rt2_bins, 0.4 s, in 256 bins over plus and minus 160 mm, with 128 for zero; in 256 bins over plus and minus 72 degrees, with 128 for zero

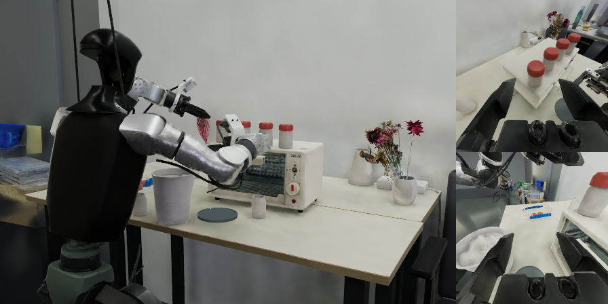R 314 -100 181, 14 97 -20, 99 -15 -3, 65. L 401 -12 272, 64 -64 -42, -70 -71 1, 65. Camera -730 -816 412, 83 53 -18, 54 -84 0

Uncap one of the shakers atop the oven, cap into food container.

0 128 128 128 128 128 128 49 139 117 120 128 128 128 50
